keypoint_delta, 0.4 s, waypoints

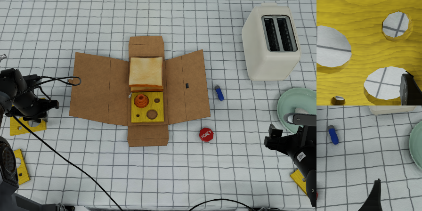R 326 665 215, 7 71 71, 99 0 -10, 65. L -364 790 297, 1 100 -6, 98 0 19, 14. Camera 857, 0 92 39, 100 0 0

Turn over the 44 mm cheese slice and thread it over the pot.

R497487513530479517480443544 L552474474458499546486494563
